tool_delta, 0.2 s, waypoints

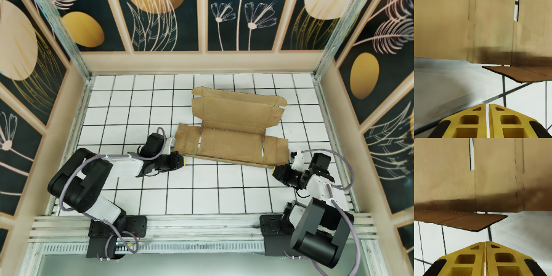R 267 925 363, -50 71 50, 76 64 -15, 0. L -100 939 410, 60 74 29, 79 -61 -8, 0. Camera 963, 0 87 49, 100 0 0

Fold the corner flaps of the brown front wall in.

R500500500500500500500 L514514497494507504500
